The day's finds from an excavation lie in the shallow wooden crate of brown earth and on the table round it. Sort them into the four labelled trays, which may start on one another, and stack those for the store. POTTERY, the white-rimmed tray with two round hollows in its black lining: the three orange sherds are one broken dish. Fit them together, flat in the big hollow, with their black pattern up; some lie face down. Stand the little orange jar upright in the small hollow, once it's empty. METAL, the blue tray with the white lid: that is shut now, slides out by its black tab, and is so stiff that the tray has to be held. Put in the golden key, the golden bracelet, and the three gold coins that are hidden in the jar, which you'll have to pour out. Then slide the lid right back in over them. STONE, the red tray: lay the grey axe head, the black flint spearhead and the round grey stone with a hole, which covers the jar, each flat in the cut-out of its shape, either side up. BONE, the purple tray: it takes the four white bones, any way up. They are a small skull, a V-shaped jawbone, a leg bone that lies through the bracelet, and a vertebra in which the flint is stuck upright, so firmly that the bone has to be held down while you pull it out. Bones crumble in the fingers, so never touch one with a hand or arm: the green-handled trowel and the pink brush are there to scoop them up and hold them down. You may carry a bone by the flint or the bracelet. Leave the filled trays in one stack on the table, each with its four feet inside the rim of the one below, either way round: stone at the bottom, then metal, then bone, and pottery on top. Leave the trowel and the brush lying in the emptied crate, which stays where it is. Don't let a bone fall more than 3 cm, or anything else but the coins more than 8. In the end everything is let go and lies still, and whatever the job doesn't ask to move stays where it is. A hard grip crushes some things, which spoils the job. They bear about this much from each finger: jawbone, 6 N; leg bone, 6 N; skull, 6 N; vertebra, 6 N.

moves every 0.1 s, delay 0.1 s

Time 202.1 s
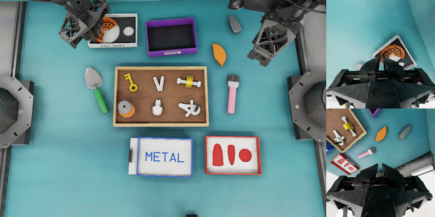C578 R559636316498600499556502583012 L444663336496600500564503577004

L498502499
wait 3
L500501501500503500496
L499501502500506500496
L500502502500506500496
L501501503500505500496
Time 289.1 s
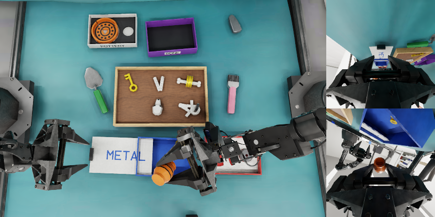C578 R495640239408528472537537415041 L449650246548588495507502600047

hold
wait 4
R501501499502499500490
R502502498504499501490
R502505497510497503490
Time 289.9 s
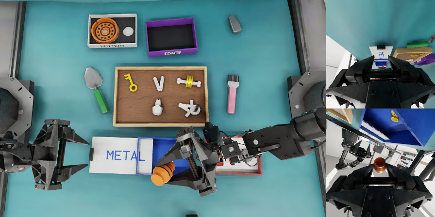C578 R495640239408528472537538415041 L449650246548588495507502600047

R503507496514496504490
R503510495518495505490
R504513494520494505490
R505514492521493505490
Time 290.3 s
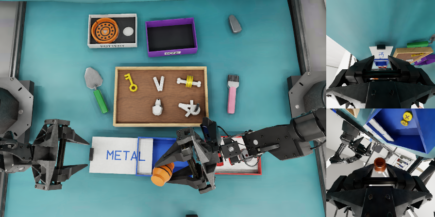C578 R495639239407526473537554425041 L449650246548588495507502600047

R506512493521493505490
R506509493521493505490
R506509494522493505490
R507508493522493505490
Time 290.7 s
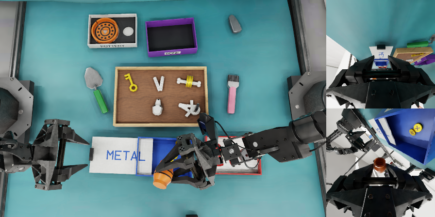C578 R495640238407525472536574444041 L449650246548588495507502600047

R506507495522494505490
R507507494522493505490
R507506495521493505490
R507507496522493505490
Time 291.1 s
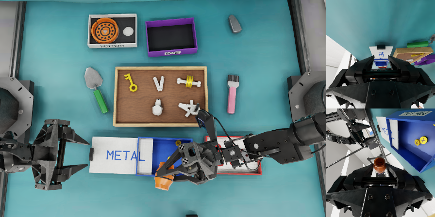C578 R495640238407524472533589468041 L449650246548588495507502600047

R507508497522493506490
R508509496522493505490
R508509496522493505490
R507510497522493505490
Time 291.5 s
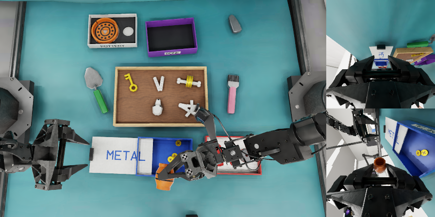C578 R496640238407523472526596494041 L449650246548588495507502600047

R507509500522493505490
R507510499523493505490
R506509500523494505490
R506508502522494505490
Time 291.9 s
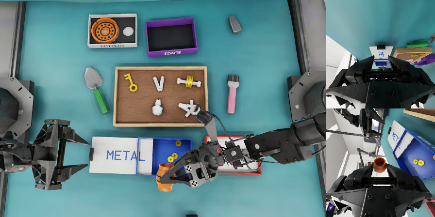C578 R496640238407523471517596521041 L449650246548588495507502600047

R506508503522494505490
R503506511521496504490
R500504520521499503490
R497503533518504500490
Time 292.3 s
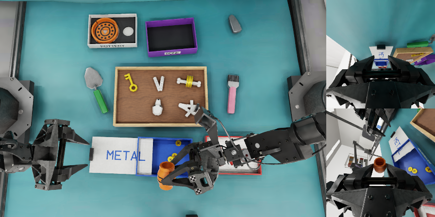C578 R496641240407524471508588546041 L449650246548588495507502600047

R494501540515507498490
R494501539513507497490
R494500539512507497490
R493499539511507497490
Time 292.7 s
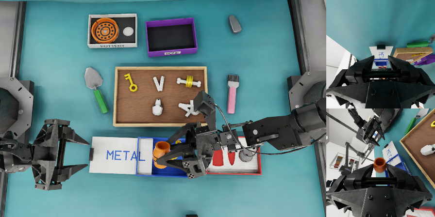C578 R493640253406529482513578561041 L449650246548588495507502600047

R490498541510508497490
R492497529507506498490
R493497529507506498490
R492498532509506497490
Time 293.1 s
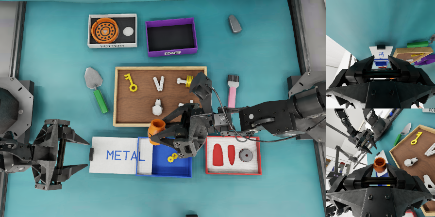C578 R490640266406534493521571567041 L449650246548588495507502600047

R489496539510507497490
R492498530507505497490
R492498530507505497490
R491498531508505496490
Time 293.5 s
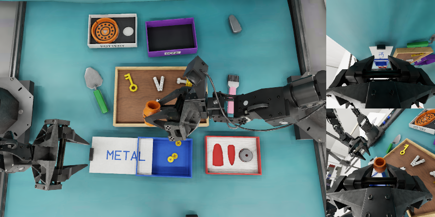C578 R487639278407537504528563573041 L449650246548588495507502600047

R489499538509507495490
R492500531506506496490
R492503529506505496490
R491505532507505494490
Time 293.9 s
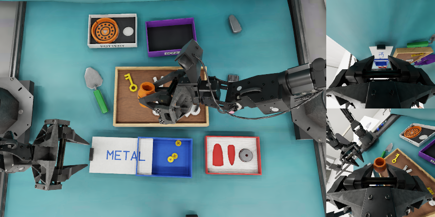C578 R484637291410540514536554576041 L449650246548588495507502600047

R489506539508506493490
R492506530506504495490
R493509530505504494490
R491507532507504493490
